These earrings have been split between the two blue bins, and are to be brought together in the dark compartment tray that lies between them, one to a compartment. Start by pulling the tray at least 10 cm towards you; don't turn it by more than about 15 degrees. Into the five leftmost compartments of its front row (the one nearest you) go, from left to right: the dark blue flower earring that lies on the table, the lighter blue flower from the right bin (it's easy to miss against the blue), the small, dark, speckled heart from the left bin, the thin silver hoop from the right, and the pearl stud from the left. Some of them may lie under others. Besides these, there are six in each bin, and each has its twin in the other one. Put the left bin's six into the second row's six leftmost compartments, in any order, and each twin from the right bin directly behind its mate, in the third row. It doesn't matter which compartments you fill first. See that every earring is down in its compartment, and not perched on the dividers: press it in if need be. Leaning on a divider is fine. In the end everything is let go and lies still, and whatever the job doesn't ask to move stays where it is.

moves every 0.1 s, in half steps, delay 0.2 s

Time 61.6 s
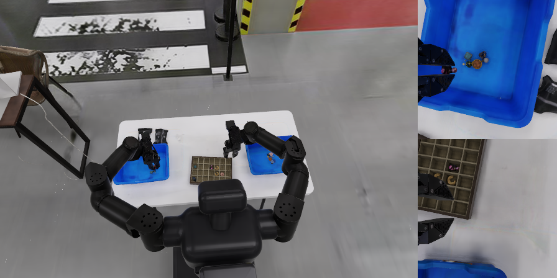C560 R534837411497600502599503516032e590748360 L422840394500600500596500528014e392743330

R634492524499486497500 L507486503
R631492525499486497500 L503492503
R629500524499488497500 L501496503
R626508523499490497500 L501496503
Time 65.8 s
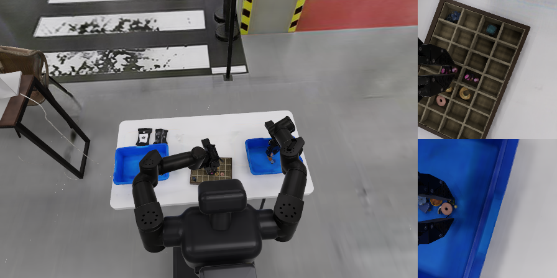C560 R598859424500600500593500537032e587749361 L503853391501600500595499531014e434760351

hold
hold
R500500500500500500485 L500500500500500500517
R500500500500500500485 L500500500500500500517
R500500500500500500488 L500500500500500500514
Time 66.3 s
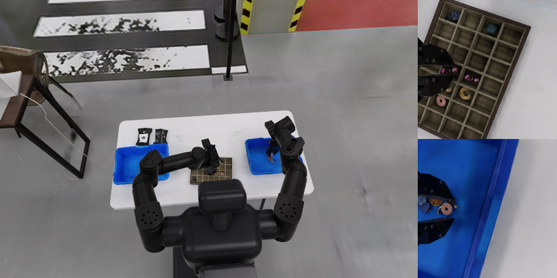C560 R598859424500600500593500537030e587749361 L503853391501600500595499531016e434760351

R500500500500500500495 L500500500500500500506
hold
hold
R500500500500500500506
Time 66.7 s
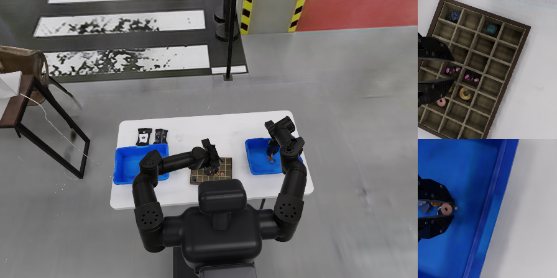C560 R598859424500600500593500537021e587749361 L503853391501600500595499531030e434760351

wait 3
L497482501
L496464500
R500490500 L463450505500510500500
R500482500 L430448506500522500500
R500464500 L393454510502536501500
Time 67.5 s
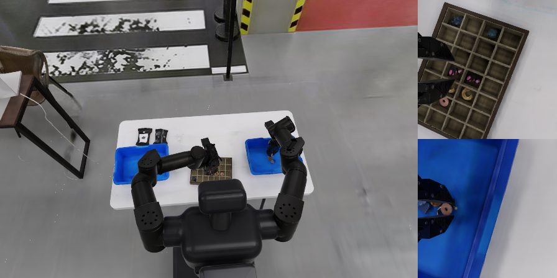C560 R598858424500600500593500537021e587749361 L501849390500600499596500529031e431758351

R497452501 L383460507503550499500
R490442493 L371466511502560501500
R481440483 L369466510502566501500
R477444477 L367468514501568503500
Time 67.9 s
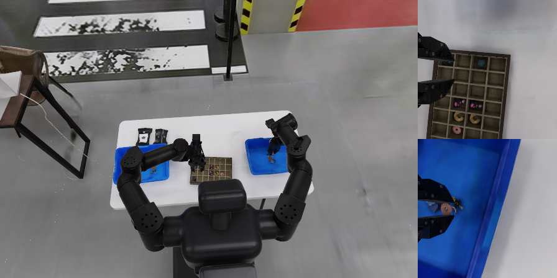C560 R598852423500600500593500537021e593744360 L480841391501600500600499498031e417748349

R474448475 L368472512501568503500
R477456477 L370478513502568501500
R481462483 L370482513502568501500
R486472487 L364492506500574500500
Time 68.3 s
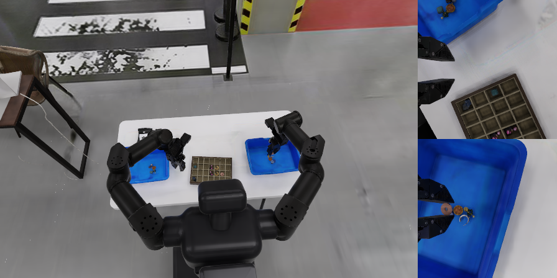C560 R595842418500600500593500537021e603738356 L453836392500600499586499449031e408739346

R491480491 L338494505501580503500e421426437
R497488497 L323510501498582504500e420436428
R500494500 L315528488495582507500e426458424
R499496502 L339548473490562507500e446488439
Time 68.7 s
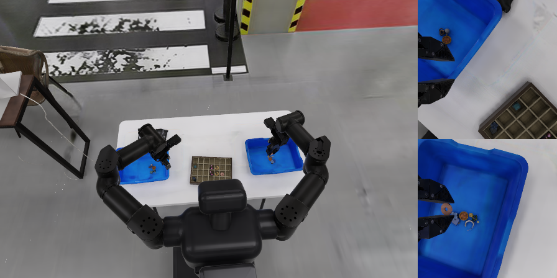C560 R592837415500600500593500537021e607737354 L434837397502600503565501424031e399734340

Re502484501 L370564467490536507500e468510459
Re502482501 L436554481497506503500
R505496502 L489536500
L499518502
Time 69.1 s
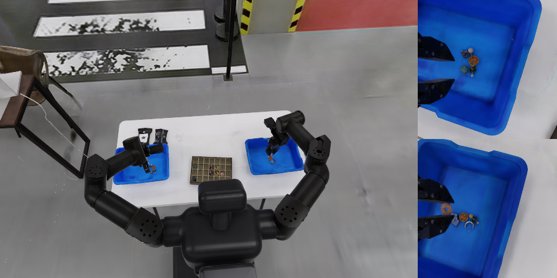C560 R592837415500600500593500537021e607735354 L408846395500600500538500408031e391731331

L502504501
L503498503
L503498503
L503498503
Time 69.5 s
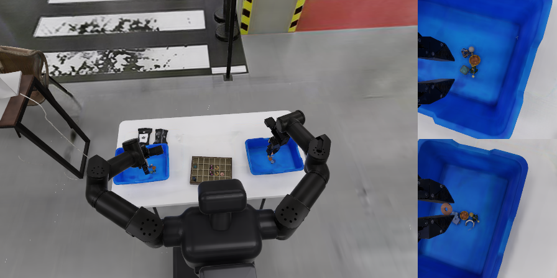C560 R593837415500600500593500537021e607735354 L407849394500600500538500407031e391733331

L503498503
hold
hold
hold
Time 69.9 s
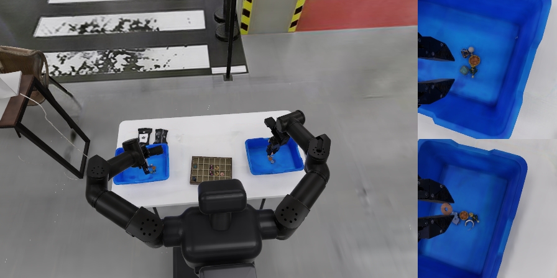C560 R593837415500600500593500537021e607735354 L408849394500600500538500407031e392734331

R480498496 L505508502
R462494492 L509516504
R428492484 L510530502
R404492480 L510536502
R380496475 L505534498
R373498475 L501526498
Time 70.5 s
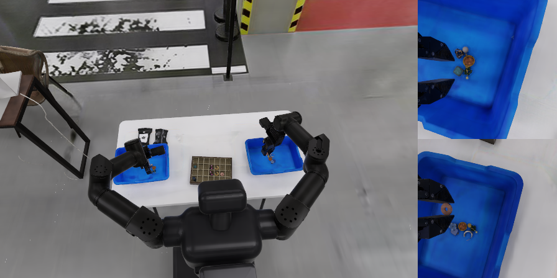C560 R582835413500600500593500536021e606736355 L410853396500600501538500407031e393735333

R371506471 L496520498
R372512472500500500500 L498516499
R374528469 L496512498
R376538469 L498510499
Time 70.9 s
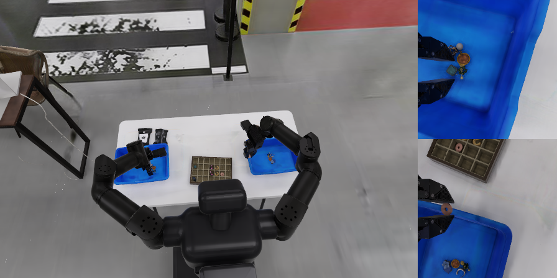C560 R555834409499600500593501536021e599739358 L410858396500600500538500407031e395738334

R385548469 L498510499
R392550472 L499508497
R426554478 L499506497
R454554486
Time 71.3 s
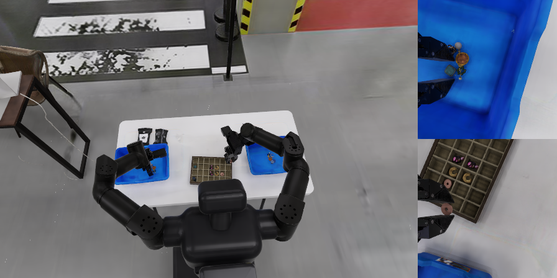C560 R529842403499600501593501536021e587745362 L410860396500600500538500407031e396739335

R485544495
R495530496e487524494
R503520499e496518494
R500514496
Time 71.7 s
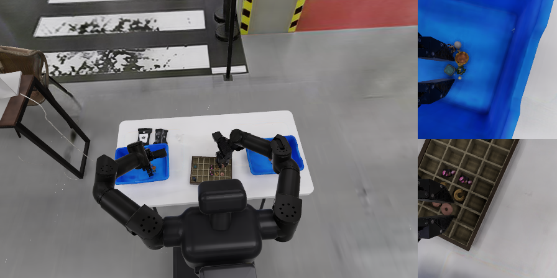C560 R520851401499600500593501536021e578750363 L410860396500600500538500407031e396740335

R499506497
hold
hold
hold
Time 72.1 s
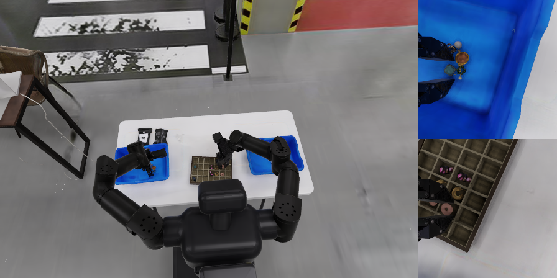C560 R521853401499600500593500536021e578753362 L410860396500600500538500407031e396740335

R501502498500500500514 L498500499497500501480
R500502500500500500513 L498500499497500501480
R500500500500500500510 L497500501500500500485
L497500501502500501491
L498500499500500500491
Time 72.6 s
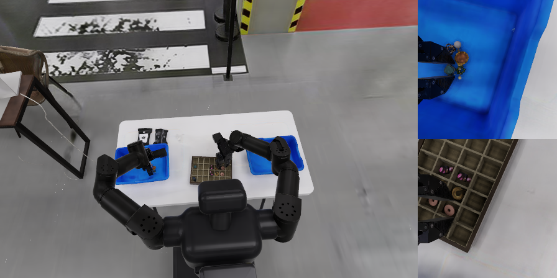C560 R521853401499600500593500536031e578753362 L411860396500600499538499407021e396740335

L499502497499500502491
hold
hold
hold
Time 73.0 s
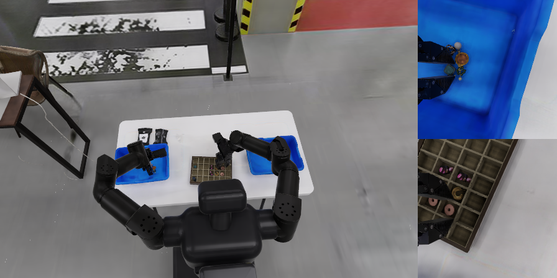C560 R521853401499600500593500536033e578753362 L410860396500600500538500407021e396740335

R504482502
R504464502
R537448514503518499500 L499492497
R567440521501534498500 L499482497
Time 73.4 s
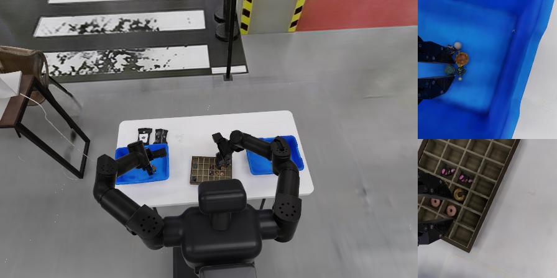C560 R521851400499600500593501536033e580752362 L410860396500600500538500408021e396739335

R596446529500552500500 L500466500
R602450532502566501500 L504454502
R605464529502572501500 L511444500
R595474522500572500500 L516440498
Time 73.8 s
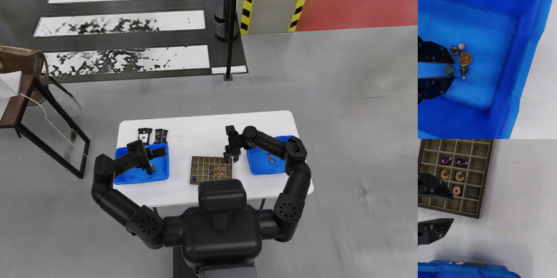C560 R535840405500600500600500506033e594748358 L410856395499600500538500408021e395737334

R593484521500572500500 L521440498
R591490522500572500500 L523442497
R593498521500572500500 L521452498
R595502522500572500500 L518458499
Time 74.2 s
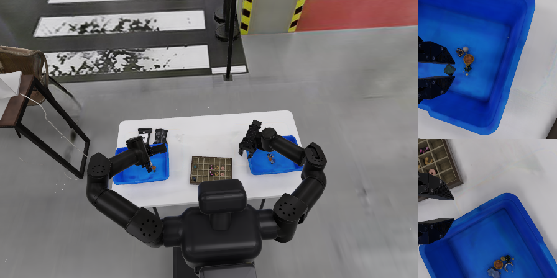C560 R556835411500600500588500453033e609747350 L412844395499600500538500408021e392731332

R601510523500572500500 L513470499
R604516526500574500500e515522476 L511478500e494500493
R612530530498570499500e504530480 L507488499e494504493
R615542527498564499500 L505496498
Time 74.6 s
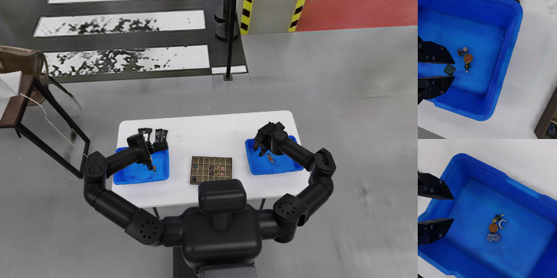C560 R575836416500600501552501415033e615748344 L415837395499600500538500407021e391728331

R595548522500540500500 L503498497
R573548519500516500500
R540542509
R516536503e483530499
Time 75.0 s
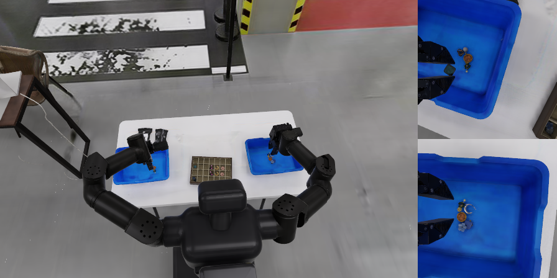C560 R596844421500600500519500402033e615752342 L416837395499600500538500408021e391729331

R501522498e488526497
R497508497
hold
hold
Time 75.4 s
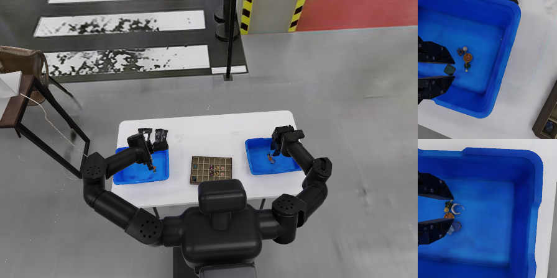C560 R599849422500600500517500401033e612756342 L416836394499600500538500407021e391729331

hold
R506510501 L520496500500498500490
R510518502 L539492500501494498490
R513530501 L579492500501486498490
R513538501 L604492498498476499490
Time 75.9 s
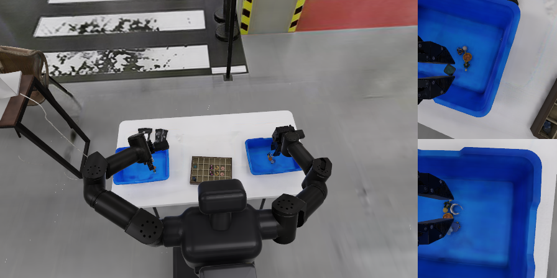C560 R600850422500600500517500401033e611757342 L418836394499600500540500408021e392729332

R508534497 L633496495499468497490
R503526497e485522500 L639502498501460498490
R500520500e486520498 L642518495499458497490
R496518498 L645528494498456495490
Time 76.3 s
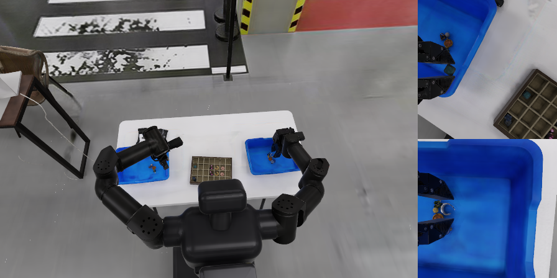C560 R602856423501600500517500401033e609759344 L439834394499600501558501418021e401736341

R500512500 L643548489495454496490e591564536
R500510500 L652560488495454496490e592548534
R497510501 L616570490496466500490e580540527
R498508499 L567572488495482502490e558532512
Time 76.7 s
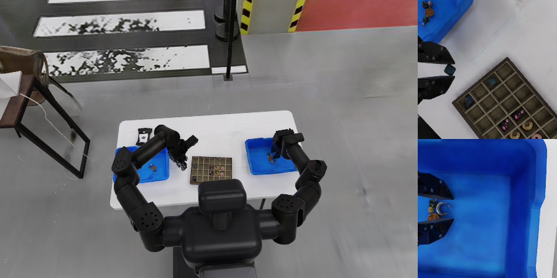C560 R602859423500600500517500401033e607761344 L464839394501600501576500435021e415749348

R500506500 L521550496499492502490
L503534497
L498522499
L501518498
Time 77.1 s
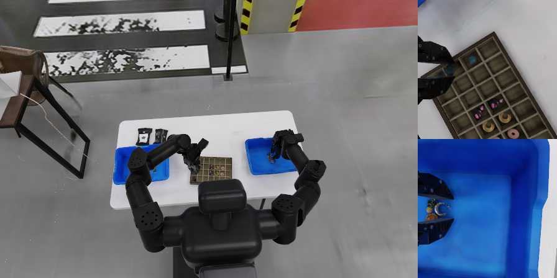C560 R602860422500600500517500401033e606762344 L477851392501600500583499445021e426755351

L500510500
L499506497e502492505
Le502490505
hold
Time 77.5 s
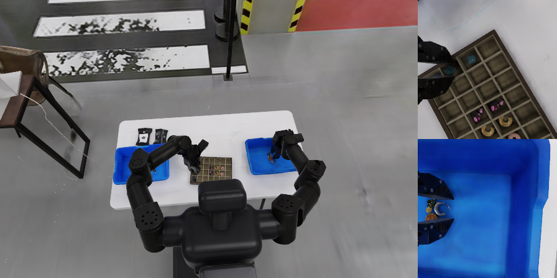C560 R602860422500600500517500401033e606762344 L478853392501600500583499445021e427756351

hold
hold
hold
R500498500500500500483 L500500500500500500514
R500496500500500500483 L500500500500500500509
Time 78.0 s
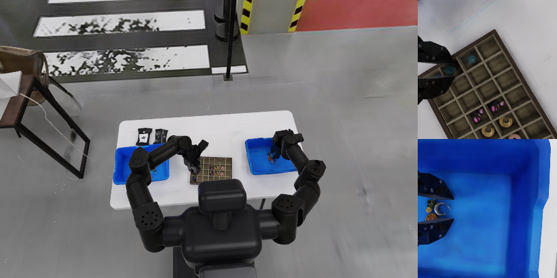C560 R602860423500600500517500401033e606762344 L477853392501600500583499445021e427755351

R500498500500500500487 L500500500500500500506
R501500498500500500494
R503500497500500500494 L497484501
R503500497500502500494 L497466501
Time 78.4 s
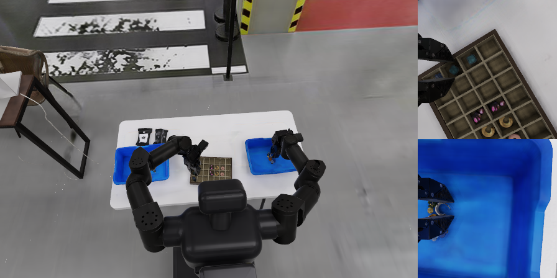C560 R602860423500600500517500402023e606762344 L477853392501600500584499445028e426755351

R503490499500502500504 L471448507500506500500
R500480500 L448440510500510500500
R500466500 L415440519502514501500e448442494
R497454501 L400444519502520501500e441436489
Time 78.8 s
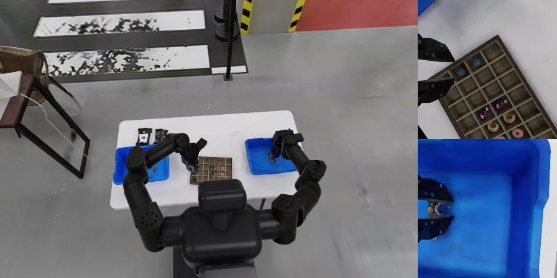C560 R602859422500600500517500401023e607761344 L473846392501600499582499443028e422751351

R487444501 L381454522503526503500
R477440497 L381466517501528503500
R471442496 L379480517501528503500
R469444495 L376492518501530503500
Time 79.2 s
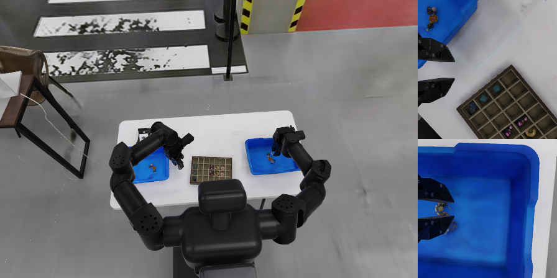C560 R601850422501600500516500401023e611758342 L452836396501600499572498431028e410740347

R471454496 L374506514501528503500
R476460496 L372514513501526503500
R484472497 L380530510499520502500
R489480500 L383542512498516504500
